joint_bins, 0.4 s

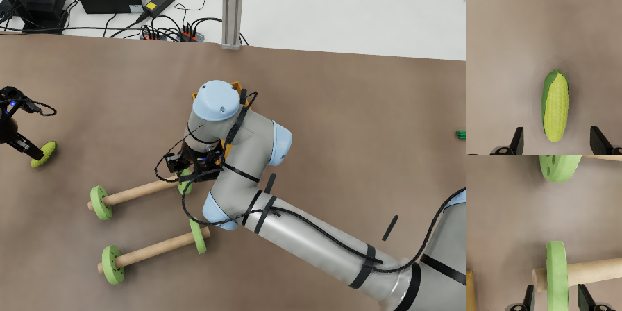R joints 36 -30 65 -71 123 231, 494 72 91, -10 28 -95, -34 89 30, 45. L joints -58 -104 -88 -107 -125 -15, 536 505 67, 0 0 -100, -47 -88 0, 67. Camera 227 -29 834, 39 -2 -92, 4 -100 4

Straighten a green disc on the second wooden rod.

127 128 126 130 127 128 132 128 128 128 128 128 128 197
